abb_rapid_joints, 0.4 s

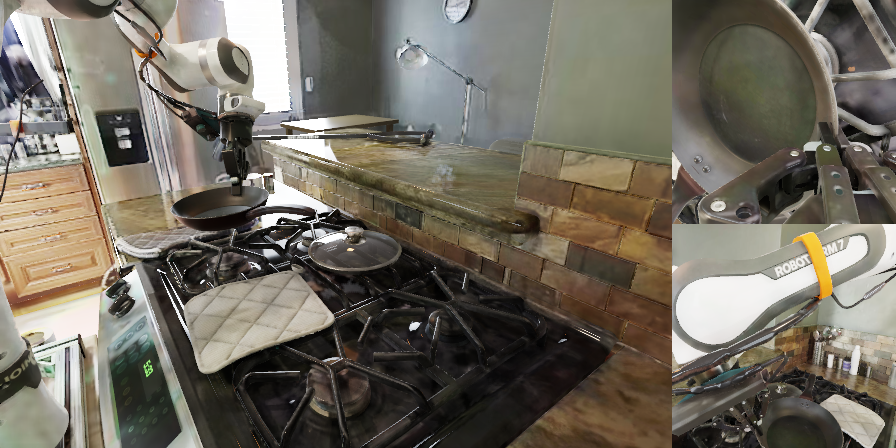R joints 18 22 22 -96 -18 89 81, 449 278 169, -26 -41 -87, 53 69 -49, 4. Camera 185 -569 422, 50 78 -38, 84 -55 -4
MoveAbsJ [18.2,22.1,21.9,-96.3,-17.8,88.7,80.6], vmax, fine, tool0;
g_MoveTo 3.7;

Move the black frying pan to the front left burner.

MoveAbsJ [18.8,28.4,21.9,-95.9,-17.3,91.7,83.1], vmax, fine, tool0;
g_MoveTo 0.1;
